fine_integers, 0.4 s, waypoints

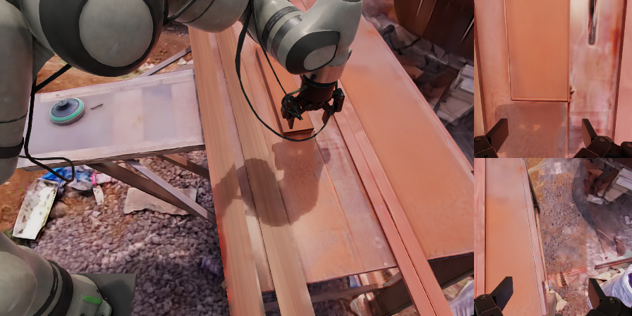R 348 -541 385, 46 0 -89, -3 -100 -2, 88. L 445 -48 65, 0 1 -100, 17 -99 -1, 88. Camera -132 129 726, 58 1 -82, 1 -100 0
34767,-54098,38464,-30390,567,-7457,8820,44473,-4833,6479,-31229,-2673,-52,8777

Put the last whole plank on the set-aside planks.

34767,-54098,38464,-30390,567,-7457,8820,47747,9167,5035,-31268,-2638,12,8772
